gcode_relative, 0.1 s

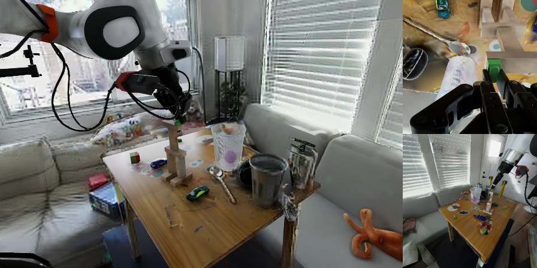R 501 32 211, 34 2 -94, -6 100 0, 14. Camera 127 -451 416, 63 67 -39, 72 -70 -4

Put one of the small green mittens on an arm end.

G91 G1 X0.0 Y0.0 Z0.0 A0.0 B0.0 C0.0 S0.1
